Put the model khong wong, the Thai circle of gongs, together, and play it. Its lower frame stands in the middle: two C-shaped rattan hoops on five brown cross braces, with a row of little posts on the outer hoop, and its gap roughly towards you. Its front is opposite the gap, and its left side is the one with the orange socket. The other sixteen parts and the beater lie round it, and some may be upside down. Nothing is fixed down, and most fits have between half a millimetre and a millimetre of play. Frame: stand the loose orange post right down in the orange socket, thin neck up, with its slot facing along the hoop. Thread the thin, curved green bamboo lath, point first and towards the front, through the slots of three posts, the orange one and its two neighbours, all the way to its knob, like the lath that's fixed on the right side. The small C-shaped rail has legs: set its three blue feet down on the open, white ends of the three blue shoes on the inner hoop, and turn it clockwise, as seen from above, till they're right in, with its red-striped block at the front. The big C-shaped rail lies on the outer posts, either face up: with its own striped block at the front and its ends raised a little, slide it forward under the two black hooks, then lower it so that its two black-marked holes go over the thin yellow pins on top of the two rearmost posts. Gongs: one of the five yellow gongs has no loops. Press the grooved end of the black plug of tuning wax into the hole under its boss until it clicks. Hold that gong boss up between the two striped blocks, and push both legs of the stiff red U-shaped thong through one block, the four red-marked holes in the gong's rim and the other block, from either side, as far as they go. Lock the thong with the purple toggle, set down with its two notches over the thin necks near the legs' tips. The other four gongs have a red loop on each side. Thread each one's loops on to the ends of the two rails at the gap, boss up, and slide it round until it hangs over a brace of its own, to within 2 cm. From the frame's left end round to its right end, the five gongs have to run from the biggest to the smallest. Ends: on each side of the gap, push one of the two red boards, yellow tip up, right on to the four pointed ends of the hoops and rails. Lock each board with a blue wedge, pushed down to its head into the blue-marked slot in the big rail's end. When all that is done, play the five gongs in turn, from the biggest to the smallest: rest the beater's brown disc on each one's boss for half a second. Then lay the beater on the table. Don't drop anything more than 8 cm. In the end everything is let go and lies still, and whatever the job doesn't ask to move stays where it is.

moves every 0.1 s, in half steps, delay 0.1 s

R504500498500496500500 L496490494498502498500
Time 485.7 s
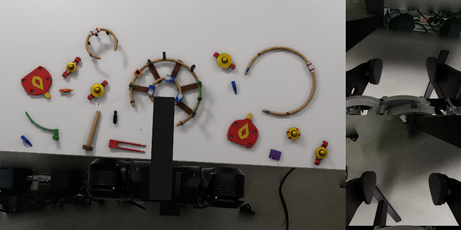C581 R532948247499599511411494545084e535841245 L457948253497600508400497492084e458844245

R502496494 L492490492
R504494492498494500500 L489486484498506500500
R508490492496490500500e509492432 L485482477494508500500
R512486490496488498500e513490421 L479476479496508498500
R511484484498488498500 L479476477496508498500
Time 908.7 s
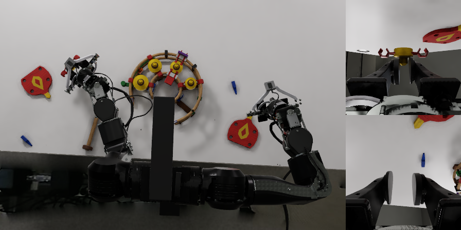C581 R577856320492589546402501481031e597797248 L407869356432551553439500421016e458841277

L504498502
L504498502
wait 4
L500492504502502502490e496500498
L503476518506512506490e488500497
L510452536510524512490e472502493
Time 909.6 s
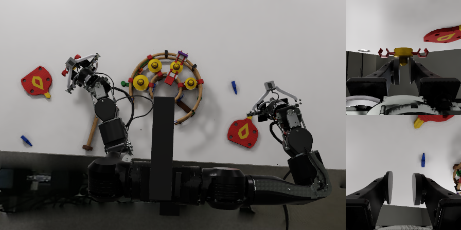C581 R577856320492589546402501481031e597797248 L409868357433549556437501423016e456841276

L518428551515538519490e456500490
L534412559517550527490e441500484
L560408558519562529490e431496481
L594414548517574531490e423492477
L625434525511582532490e417488471
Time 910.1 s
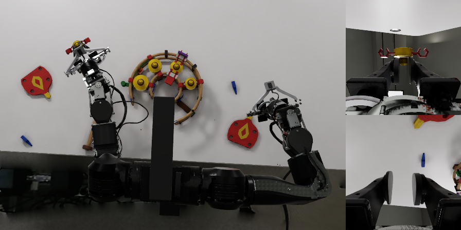C581 R577856320492589546402501481031e597797248 L424849371460528587409496460016e445840273

L652458496503590530490e415482470
L671488461497594526490e413474470
L673516423491596522490e415468470
L667542383483596519490e419464469
L646556350475592513490e423460471
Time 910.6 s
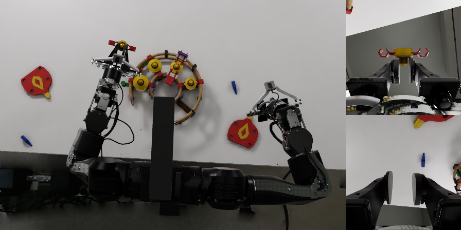C581 R577856320492589546402501481031e597797248 L467846359533529590410479539016e427834266

L623560329470586509490e429456473
L591554322468574505490e439458477
L565544327468564503490e449460480
L540532350470552501490e457464484
L521520385476536499490e470472489
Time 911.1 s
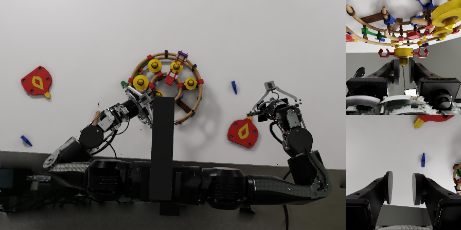C581 R577856320492589546402501481031e597797248 L491858318576548544452495588016e414827261

L509510430486520499490e480482493
L503504468494510498490e490490496
L498500492
hold
hold
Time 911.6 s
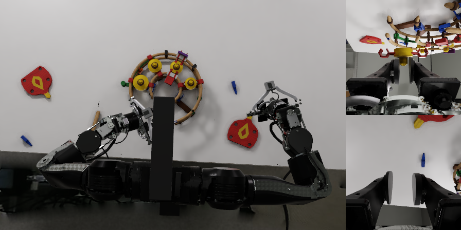C581 R577856320492589546402501481031e597797248 L492859309580550534461500592016e411824260

hold
hold
L498524504e506508498
L502566504e522522497
L502584500e528528495
L510552490e520518495
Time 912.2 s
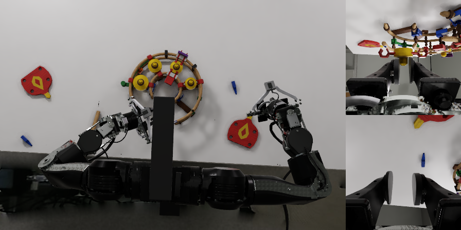C581 R577856320492589546402501481031e597797248 L491868310579550534460499592016e412825260

L508514494
L506498500
hold
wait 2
L504498502502500502490
L504498504
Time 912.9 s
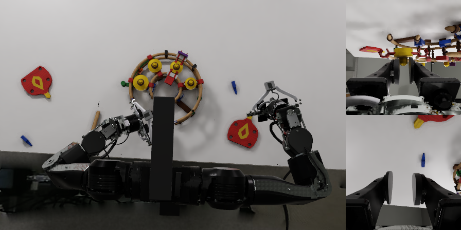C581 R577856320492589546402501481031e597797248 L492871309579551533461501592016e414827260

L506498502
L506498504504500502490
L506498504
L506498504504500502490
L506498504
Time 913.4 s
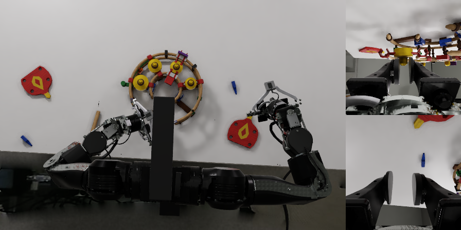C581 R577856320492589546402501481031e597797248 L493870310579551534461498592016e414827260

L506498502504502502490
L504498502
L502498502
hold
hold
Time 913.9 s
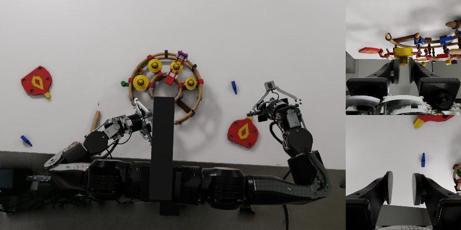C581 R577856320492589546402501481031e597797248 L494870310579551535462497592016e415828260

hold
L506498502
L508498504
L512498507
L514500507
L514502509
L512504507500498500490
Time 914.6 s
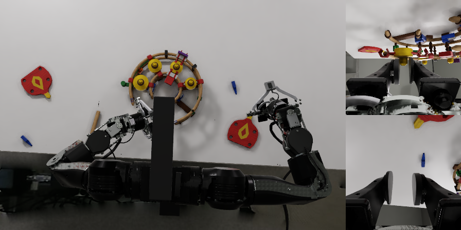C581 R577856320492589546402501481031e597797248 L497869311579550534462496593016e417829261

L508504506
L508504504
L508504506
L504502506
L504502506
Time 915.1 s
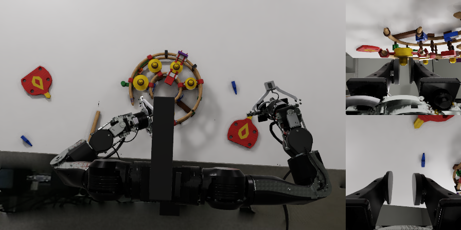C581 R577856320492589546402501481031e597797248 L499870312579550535462496592016e419831262

L504504506
L506504504
L506502504
L504502504
L504502504
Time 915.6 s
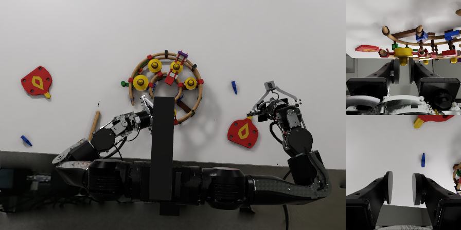C581 R577856320492589546402501481031e597797248 L501870313579550535462496592016e420831263

L504502504
L504502504
L504502504
L504502504
L504502504
